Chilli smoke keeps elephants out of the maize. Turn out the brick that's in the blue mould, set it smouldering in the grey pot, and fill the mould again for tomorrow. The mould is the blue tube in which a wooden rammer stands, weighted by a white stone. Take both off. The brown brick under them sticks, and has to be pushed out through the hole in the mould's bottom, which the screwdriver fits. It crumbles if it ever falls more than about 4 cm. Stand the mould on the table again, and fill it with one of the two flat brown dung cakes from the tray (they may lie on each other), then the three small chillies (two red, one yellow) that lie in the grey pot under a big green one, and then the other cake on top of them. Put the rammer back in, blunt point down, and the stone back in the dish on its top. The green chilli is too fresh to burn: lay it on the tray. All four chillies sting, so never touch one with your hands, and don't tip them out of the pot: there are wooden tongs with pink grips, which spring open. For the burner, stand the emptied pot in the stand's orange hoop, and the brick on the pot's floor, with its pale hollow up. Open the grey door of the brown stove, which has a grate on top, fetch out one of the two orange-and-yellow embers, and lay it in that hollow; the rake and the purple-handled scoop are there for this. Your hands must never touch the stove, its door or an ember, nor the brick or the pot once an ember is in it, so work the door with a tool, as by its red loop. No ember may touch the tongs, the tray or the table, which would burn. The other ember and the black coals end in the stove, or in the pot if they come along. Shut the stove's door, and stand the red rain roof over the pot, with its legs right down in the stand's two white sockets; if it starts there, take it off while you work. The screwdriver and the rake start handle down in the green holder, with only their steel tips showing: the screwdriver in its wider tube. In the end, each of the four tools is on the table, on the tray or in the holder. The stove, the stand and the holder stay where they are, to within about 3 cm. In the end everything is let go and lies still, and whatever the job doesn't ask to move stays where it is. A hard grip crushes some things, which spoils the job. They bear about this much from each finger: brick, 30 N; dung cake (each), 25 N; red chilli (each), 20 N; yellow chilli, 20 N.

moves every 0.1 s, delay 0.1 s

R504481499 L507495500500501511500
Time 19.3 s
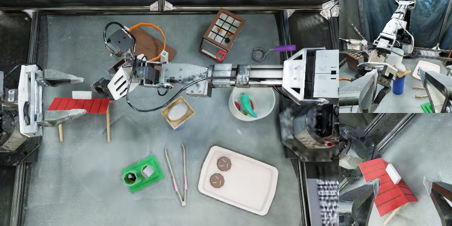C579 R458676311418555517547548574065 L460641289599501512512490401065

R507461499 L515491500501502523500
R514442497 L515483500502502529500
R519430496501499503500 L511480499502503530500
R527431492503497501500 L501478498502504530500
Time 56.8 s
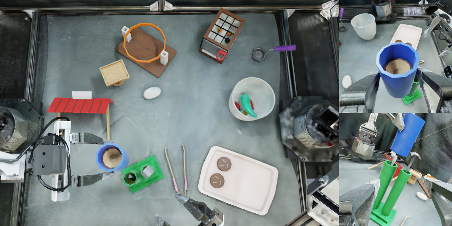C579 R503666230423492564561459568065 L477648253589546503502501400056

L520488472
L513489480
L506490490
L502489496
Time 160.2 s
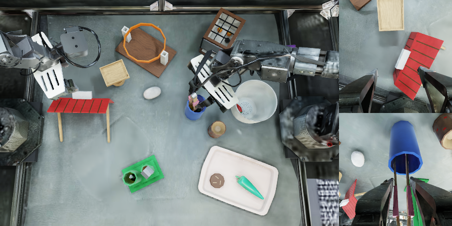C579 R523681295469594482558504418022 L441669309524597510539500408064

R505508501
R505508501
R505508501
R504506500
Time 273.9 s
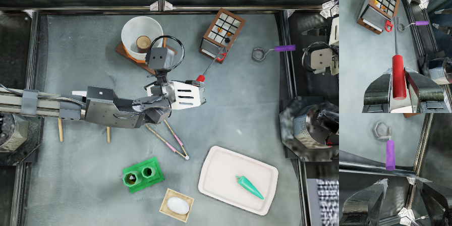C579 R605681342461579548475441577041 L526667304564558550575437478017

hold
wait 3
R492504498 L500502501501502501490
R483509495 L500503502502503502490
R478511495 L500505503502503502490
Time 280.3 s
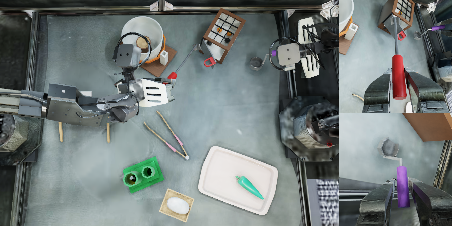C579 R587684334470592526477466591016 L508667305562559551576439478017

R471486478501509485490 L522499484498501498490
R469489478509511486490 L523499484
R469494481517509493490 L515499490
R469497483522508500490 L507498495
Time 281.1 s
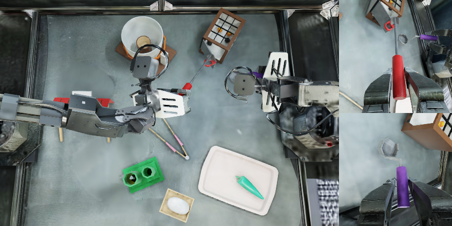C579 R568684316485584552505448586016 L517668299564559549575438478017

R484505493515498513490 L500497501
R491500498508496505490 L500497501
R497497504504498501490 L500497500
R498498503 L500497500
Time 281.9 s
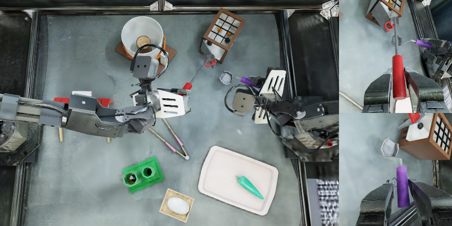C579 R564686313472572564512437577016 L517668299564559549575438478017

L500498500
hold
L500498501
hold
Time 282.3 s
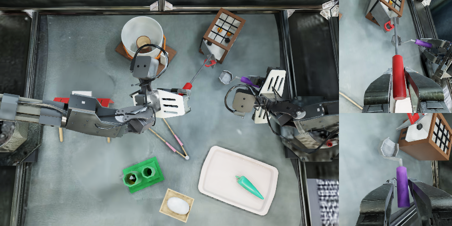C579 R564685314472572564512437576016 L517668299564559549575438478017

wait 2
L500502500500501499490
L501503501
L500507501
L498510502501501502490
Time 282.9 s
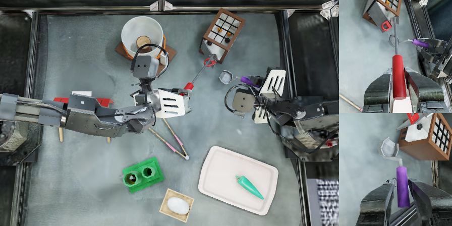C579 R564685314472572564512437576016 L518667299566558549573436477017

L497514503
L497517504
L497520503
L497523504
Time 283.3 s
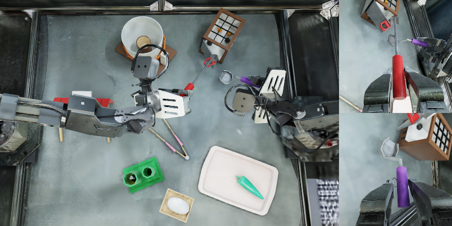C579 R564685314472572564512437576016 L518667298567557548572435476017

L496526504500499503490
L496526504500499503490
L494522504501499503490
L492518503501499503490
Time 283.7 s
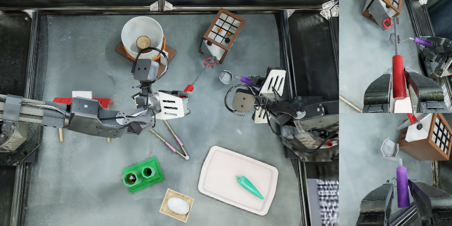C579 R564685314472572564512437576016 L518671298567557548572435477017

L488516502501499504490
L486514502500499504490
L482512501500499503490
L480511501
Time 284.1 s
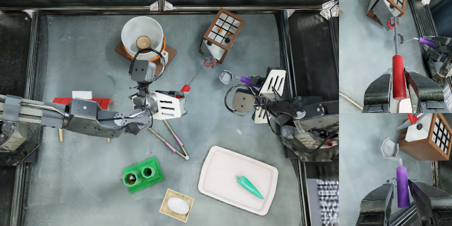C579 R564685314472572564512437576016 L516673299566557549573436476017

L478509503500498502490
L478508504
L478508507
L478509509500498502490
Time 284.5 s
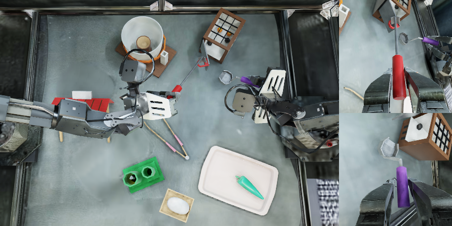C579 R564685314472572564512437576016 L509673299565557549574436477017

L479510511500497502490
L480509515500497502490
L481509518500497502490
L481509520499497502490
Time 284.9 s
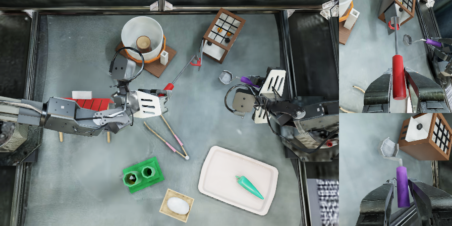C579 R564685314472572564512437576016 L505672301565557550573436477017

L482510522500496502490
L483511524500496503490
L485512525500496503490
L486513526500496503490
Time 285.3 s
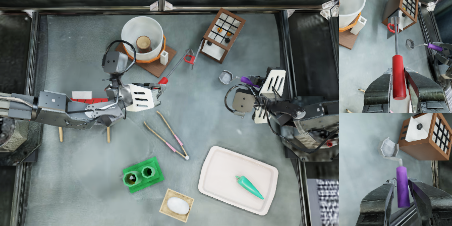C579 R564685314472572564512437576016 L501672306565557551573435479017

L487513524500497503490
L490510518500498503490
L493503510
L494496504
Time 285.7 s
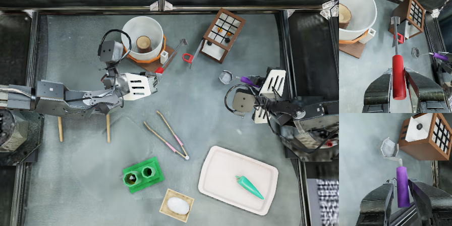C579 R564685314472572564512437576016 L498673312563557553574436481017

L496491501
L498487501
L500486500
L500486499
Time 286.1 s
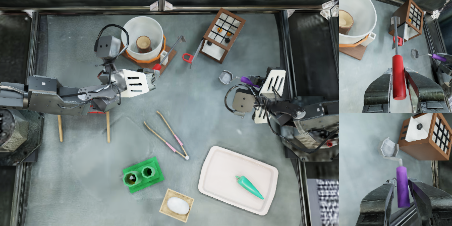C579 R564685314472572564512437576016 L497668312562558553575437481017

L501492499
L501499499
L500503499
L501504498
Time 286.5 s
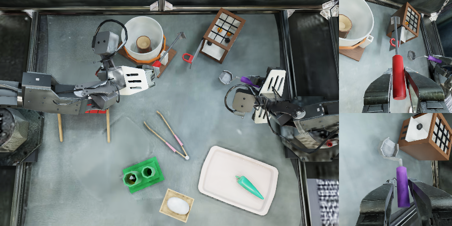C579 R564685314472572564512437576016 L497664313562558553575437482017

L501504499
L501504499
L501504499
L501504499
L501504499
L500503499
L500502500
hold
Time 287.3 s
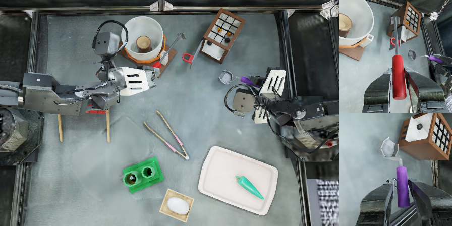C579 R564685314472572564512437576016 L497665312561558553576437482017

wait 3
L507500494505505505490
L515500486511509510490
L520502481513511513490
L522503479514511513490
L521508482515510512490
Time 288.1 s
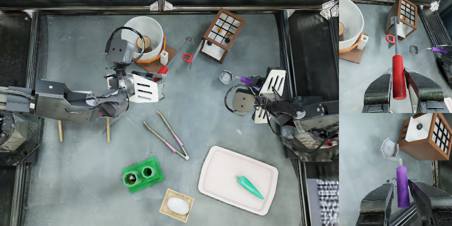C579 R564685314472572564512437576016 L502666308560559554580451465017

L521511484516509512490
L519516489516508511490
L516520492516507509490
L511523497515505507490
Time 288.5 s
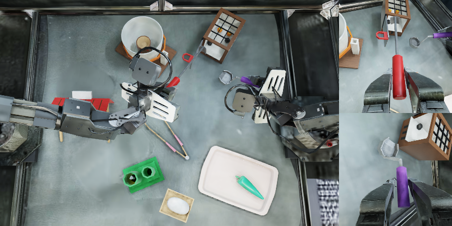C579 R564685314472572564512437576016 L509671304557558559581472449017

L507525500514504505490
R497502504 L504524503513503503490
R494504508 L502525505512503503490
R492505511 L499526506511503503490
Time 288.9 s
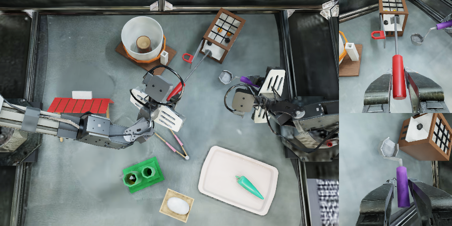C579 R563686314473572564512437576016 L513680304556551565580487441017

R489504511 L498523507509502502490
R487503510 L497522508508502502490
R486502510 L497521509508502502490
R489500507 L496514507505501501490
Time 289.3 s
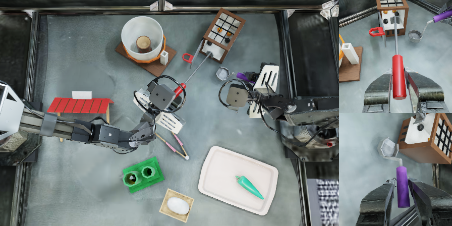C579 R561689318474572564511436576016 L514688306557545568578496437017

R492498504 L495506505
R494497501 L494502504
R494496499 L494501504
R495496499 L494501504
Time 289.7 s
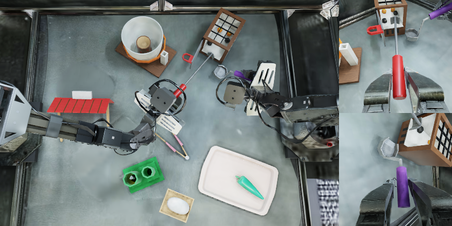C579 R560690320474572564511436576016 L514691306558543569577498436017

R495496499 L494501504
R496497500 L495501503
R497497500 L497499503
R499498500 L499497502
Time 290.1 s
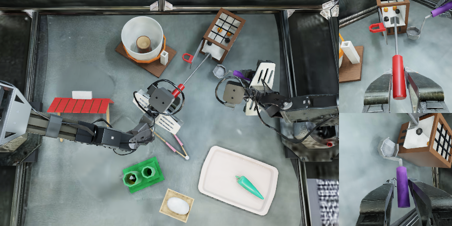C579 R559689320473572564512436576016 L512692307557544569577499437017

L499497502
L500497501
L500498500
L500498500
L500498500
L500498500
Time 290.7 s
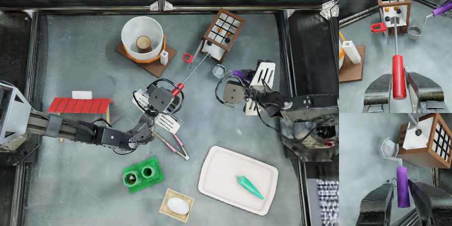C579 R559689320473572564512437576016 L512692307557544569578499437017

hold
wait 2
L508498504500495500490
L516496508499491499490
L524498512500490500490
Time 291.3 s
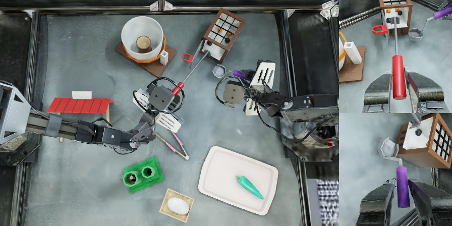C579 R559689320473572564512437576016 L514689308554543572581497441017

L526502514500490501490
L527503518500490501490
L527504520500490500490
L526504523500491500490
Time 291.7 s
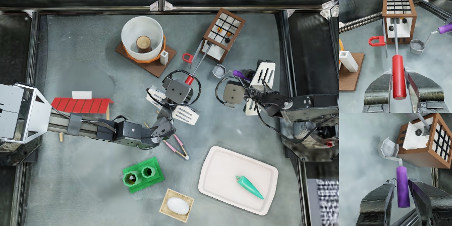C579 R559689320473572564512437576016 L523689315545543578587497452017

L526504523500492501490
L525503522500494501490
L522503521500495500490
L519503519
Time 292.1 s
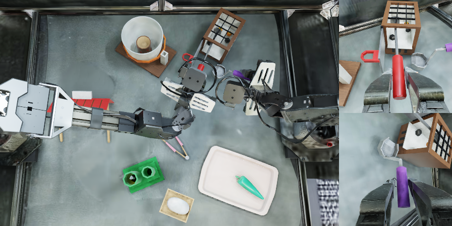C579 R559689320473572564512437576016 L530690323538544582591497460017

L517504517500498500490
L516502514
L514502513
L510501508
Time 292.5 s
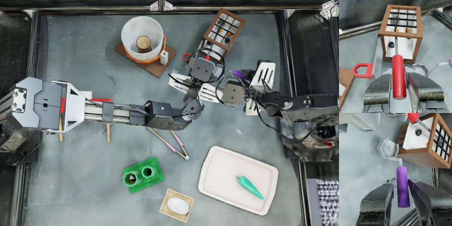C579 R559689320473572564512437576016 L534690329535544582592497462017

L507501503
L505505500
L504508499
L505511499
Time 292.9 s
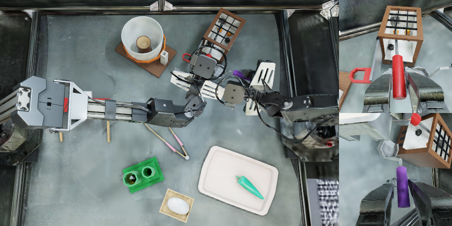C579 R559689320473572564512437576016 L534691330535544582592497462017

L504512500
L504513500
L504513500
L503510500
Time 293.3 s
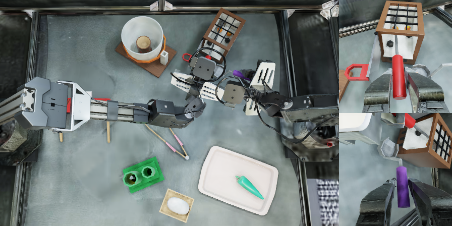C579 R559689320473572564512437576016 L535695330536544582592497462017

L503506499
L503504500
L503504500
L501504497
L499503495
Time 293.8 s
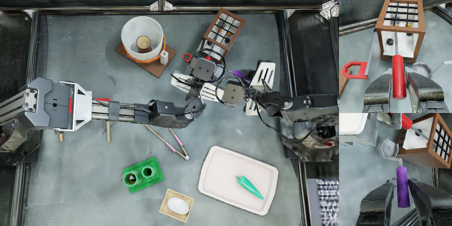C579 R559689320473572564512437576016 L535696330536544582592497462017

L498502491
L498501487
L497499485
L496499482500502500490
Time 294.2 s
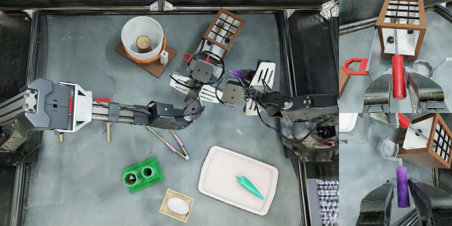C579 R559689320473572564512437576016 L534697329535544583592498462017

L496497481
L496495481500503500490
L496494481500505499490
L496494482500506499490
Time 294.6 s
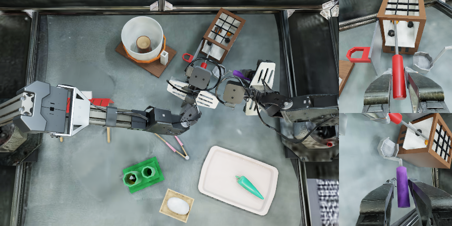C579 R559689320473572564512437576016 L532698325536544583592499461017

L495493483500507499490
L494493484500507499490
R495502503500503500490 L493493486500508499490
R489503507499506500490 L493494488500508499490
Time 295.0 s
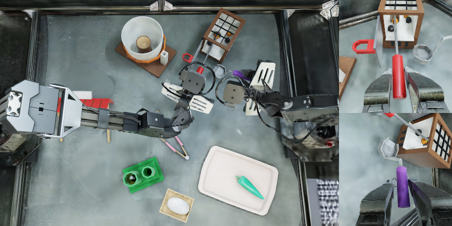C579 R559689320473572564512437576016 L529698322541544580590498455017

R485502510500508500490 L493494489500508499490
R484501510500508501490 L492494490500508499490
R485500509500508501490 L492493491500508499490
R485500509500508501490 L492494492500508500490
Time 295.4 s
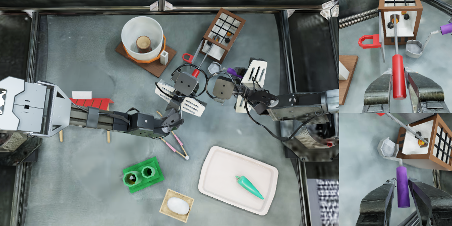C579 R554690322479572566518437575016 L525698320547544576586498449017

R487499509500508501490 L492494493501508500490
R487499508500508501490 L491495494500507499490
R487499508500508501490 L491495494500507499490
R487499507500508501490 L491495495500507500490
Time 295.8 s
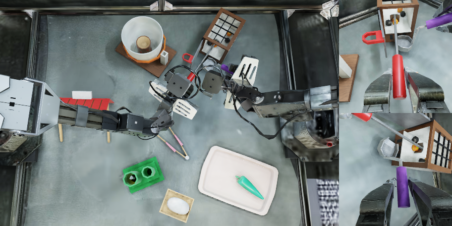C579 R549690325485572568525437573016 L522697317554544572580497441017

R492499505500505501490 L494496497501505500490
R496498503500503501490 L497497499
R498498502 L499497500
R498497501 L500496500
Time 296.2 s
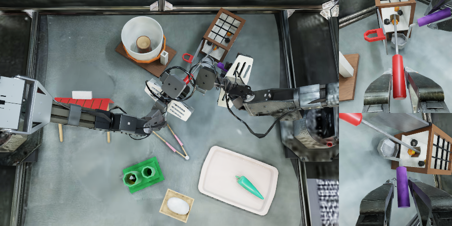C579 R548691326488572568527436572016 L520697317557544570578498437017

R498497501 L500496500
R498497501 L500497500
R499498501 L500497499
L500498500
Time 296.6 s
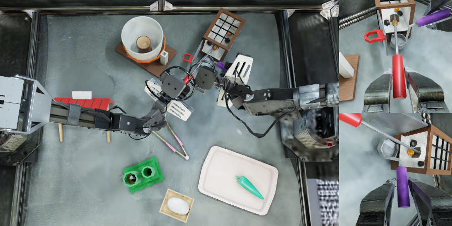C579 R548690326488572568528437572016 L520697317557544570578498437017

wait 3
R499499501 L501501502
R499499502 L503503503
R499500502 L504506503
R500500503500500501490 L504507504
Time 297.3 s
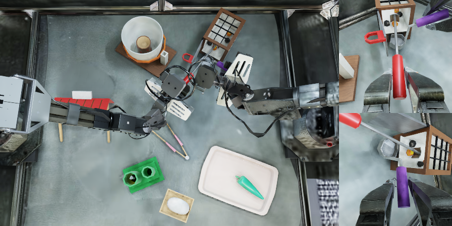C579 R547690327488572568529437572016 L520696317557543569578498437017

R499500502 L504508503
R499500502 L503507501
L501506497
L500506495
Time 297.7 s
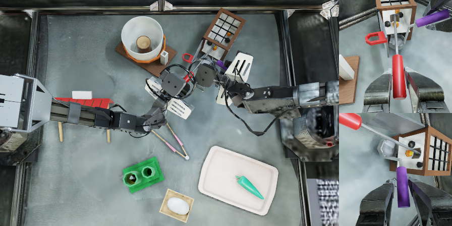C579 R547690327488572568530437572016 L520696318557543570578497437017

L498507492
L496507490
L495507487
L495506486
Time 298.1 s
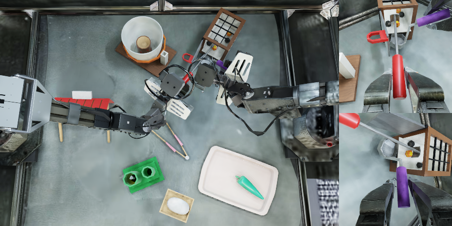C579 R547690327488572568530437572016 L520697317557543570578497438017

L495504487
L496503488
L496501488
L496500490
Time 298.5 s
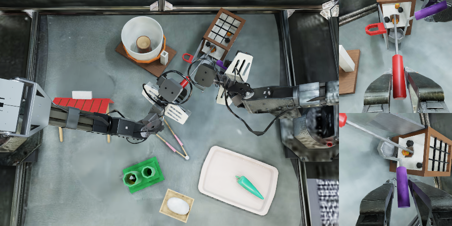C579 R547690327487572568529437572016 L518698314557543570578498438017

L497500489
L497500489
L496500489
L496501489
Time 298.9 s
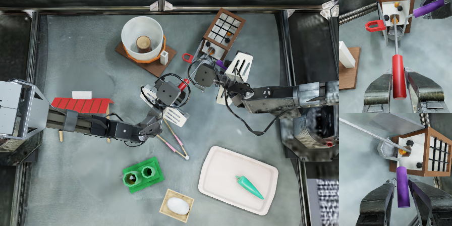C579 R547690328487572568529437572016 L517698312557543570578498438017

L496501490
L496501489
L497501491
L499501493
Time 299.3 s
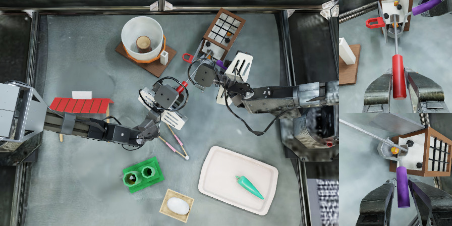C579 R547690328487572568529437572016 L515698310557543570578498438017

L500501495
L500501496
L500501496
L500501496
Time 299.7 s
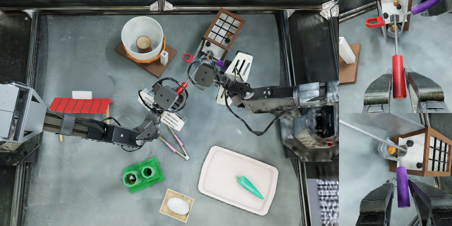C579 R547690328487572568529437572016 L515698310557543570578498438017

L500501496
L500501497
hold
hold
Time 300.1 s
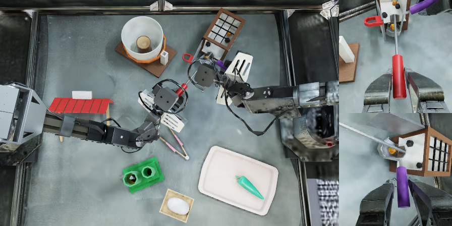C579 R547690328487572568530437572016 L516698309557543570578498437017

hold
R502501495501499501490 L499495500499500501490
R504502491502499502490 L499489501498501501490
R506501486503499503490 L498483502497501502490
R507500483503498503490 L498480502496501503490
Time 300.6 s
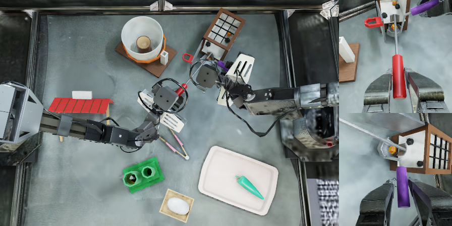C579 R548691326486571569532437571016 L515695308557546568577497437017

R511499483503498502490 L497477502495500504490
R513499483503497501490 L496473504494500504490
R516498483503497501490 L496466505492500504490
R518497482503496502490 L497462504491500504490
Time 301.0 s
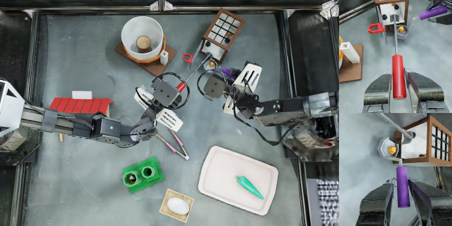C579 R552690321483568571532436569016 L513689307555553565576500435017

R519495483503496502490 L497460504490500504490
R520495484502496501490 L498459503490500504490
R521493485502495500490 L496460504490500504490
R522493486501495500490 L495460505490500504490
